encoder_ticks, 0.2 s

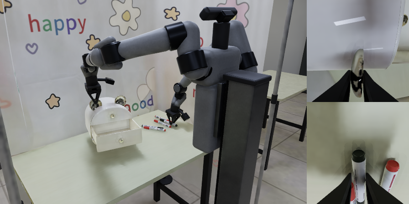R joints -60 19 -105 -43 -65 -27 -6, 461 -231 17, 20 2 -98, -8 100 0, 19. L joints -66 45 -62 -71 -6 -3 -77, 530 253 257, -2 -8 -100, -95 31 -1, 16. Camera -587 808 694, 72 -61 -34, -64 -76 0
1363,2266,848,1563,1310,1742,1983,19,1292,2555,1347,1243,1982,2010,1176,16

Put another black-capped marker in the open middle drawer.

1364,2264,850,1563,1310,1746,1981,5,1294,2555,1347,1244,1982,2008,1176,4
